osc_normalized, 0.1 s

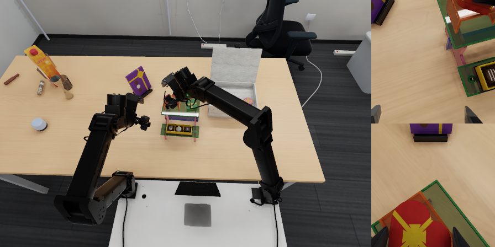R 392 125 170, 42 52 -74, 77 -64 -1, 53. L 263 259 192, 61 -20 -76, -32 -95 -1, 70. Camera -189 31 905, 51 3 -86, 4 -100 -2

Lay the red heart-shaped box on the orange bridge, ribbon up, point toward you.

[0.001, 0.001, -0.008, 0.000, 0.000, 0.000, -0.09, 0.000, 0.000, 0.000, 0.000, 0.000, 0.000, -0.63]
